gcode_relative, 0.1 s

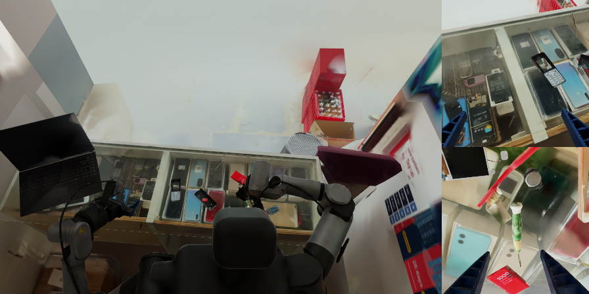R 394 -93 60, 20 7 -98, -33 94 0, 56. L 332 409 177, 72 -33 -61, -38 -92 5, 101. Camera -126 23 1207, 57 0 -82, 0 -100 0

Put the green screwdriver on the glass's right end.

T1 G91 G1 X2.2 Y-0.3 Z-0.4 A-0.3 B-0.2 C0.2 S29.6
